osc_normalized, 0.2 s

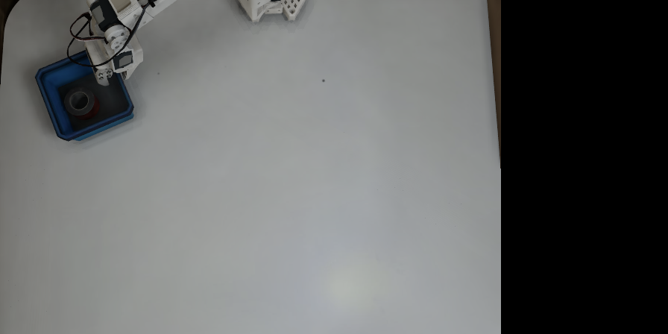R 121 -238 49, 7 -19 -98, -36 91 -20, 20. Camera 381 -44 713, -18 0 -98, 4 100 -1

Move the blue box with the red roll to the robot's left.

[0.008, -0.021, -0.069, 0.021, 0.012, -0.001, 0.79]
